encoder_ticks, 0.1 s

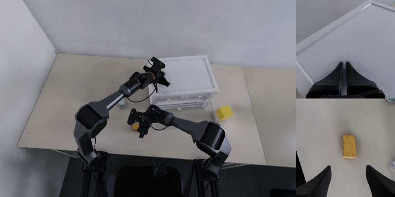R joints 54 107 -75 3 51 -19, 183 54 100, 5 19 -98, 98 -21 1, 59. L joints -40 107 -88 -2 22 3, 434 -35 243, 63 -49 -60, -61 -79 0, 3. Camera -91 24 969, 45 1 -89, 6 -100 2
2662,3262,1194,2087,2632,1831,59,1588,3271,1049,2026,2299,2084,3

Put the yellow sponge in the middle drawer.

2650,3308,1165,2111,2634,1765,61,1590,3285,1067,2031,2318,2078,3
